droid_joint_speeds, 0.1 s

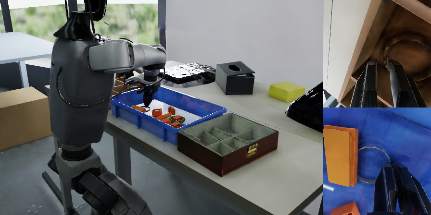R joints -95 1 92 44 28 33 59, 284 91 19, -2 17 -99, 91 42 5, 2. L joints -75 54 -84 62 -18 15 -48, 387 342 35, 35 20 -92, -81 -43 -40, 12. Camera -386 -800 454, 59 71 -37, 77 -64 0

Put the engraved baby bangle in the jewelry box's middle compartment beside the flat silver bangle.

[-0.16, -0.16, -0.09, -0.43, 0.00, 0.21, -0.25, 1.00, -0.18, 0.34, -0.02, -0.61, 0.02, 0.33, -0.10, 0.86]
